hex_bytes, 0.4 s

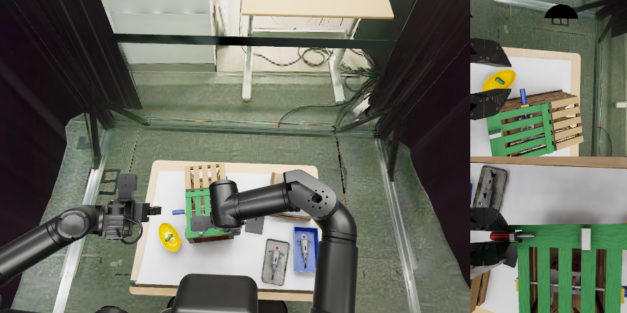R 3 1122 293, 13 99 8, -12 -7 99, 15. L -293 980 314, 1 94 35, 100 0 -4, 37. Camera 1292, 0 88 47, 100 0 0

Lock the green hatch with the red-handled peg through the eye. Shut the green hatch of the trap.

8088058007E67F1804AFC800800800800800800A69
